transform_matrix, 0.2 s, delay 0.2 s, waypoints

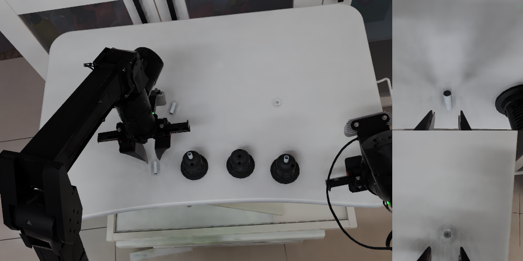R 292 -171 41, 56 12 -82, 21 -98 0, 24. L 307 223 36, -24 -2 -97, 10 -99 0, 23. Camera 0 11 849, 40 14 -90, 5 -99 -13
right matrix: 0.801 0.207 0.562 0.292 0.170 -0.978 0.118 -0.171 0.575 0.001 -0.818 0.041; gripper: 0.024
left matrix: 0.966 0.105 -0.235 0.307 0.102 -0.995 -0.024 0.223 -0.237 -0.001 -0.972 0.036; gripper: 0.023

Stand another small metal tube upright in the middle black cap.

right matrix: 0.795 0.213 0.568 0.291 0.171 -0.977 0.126 -0.171 0.582 -0.003 -0.813 0.041; gripper: 0.025
left matrix: 0.966 0.104 -0.237 0.304 0.101 -0.995 -0.024 0.222 -0.238 -0.001 -0.971 0.021; gripper: 0.024
